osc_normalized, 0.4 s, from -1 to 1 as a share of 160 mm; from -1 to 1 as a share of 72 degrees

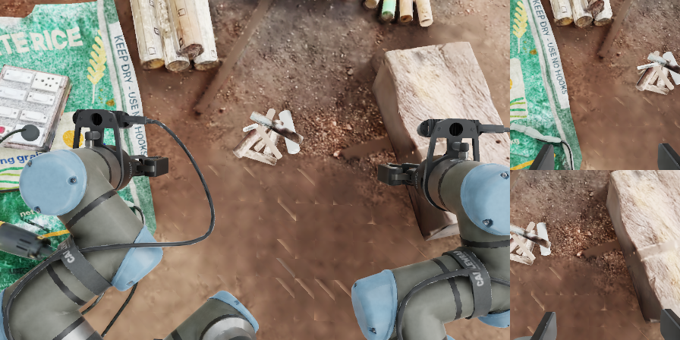R 374 -254 436, 47 2 -88, 3 -100 0, 88. L 374 250 423, 46 -3 -88, -2 -100 3, 87. Camera 72 -4 1212, 35 4 -94, 5 -100 -2

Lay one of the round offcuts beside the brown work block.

[0.183, 0.168, -0.193, -0.015, 0.026, 0.067, -0.48, 0.000, 0.000, 0.000, 0.000, 0.000, 0.000, -0.99]
